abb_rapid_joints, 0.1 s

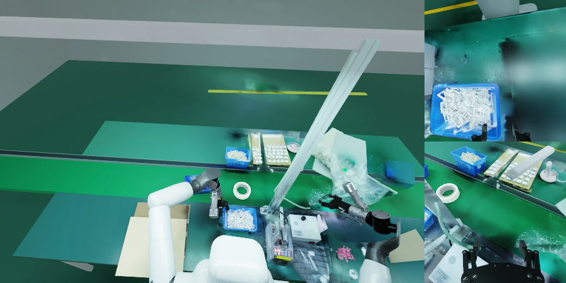R joints -2 69 25 -74 27 33 69, 459 -532 279, 68 40 -61, 50 -86 -1, 71. L joints -96 16 120 -68 -13 -48 -56, 421 31 126, -25 -24 -94, -1 97 -24, 47. Camera -56 70 1248, 68 4 -73, 7 -100 1
T_ROB_R: MoveAbsJ [-2.0,68.8,25.0,-74.2,27.2,33.2,69.1], vmax, fine, tool0;
T_ROB_R: g_MoveTo 70.6;
T_ROB_L: MoveAbsJ [-96.5,16.5,120.2,-67.6,-13.4,-48.1,-56.3], vmax, fine, tool0;
T_ROB_L: g_MoveTo 47.3;

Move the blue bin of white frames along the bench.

T_ROB_L: MoveAbsJ [-95.5,16.2,120.3,-67.5,-12.0,-47.5,-55.1], vmax, fine, tool0;
T_ROB_L: g_MoveTo 35.8;
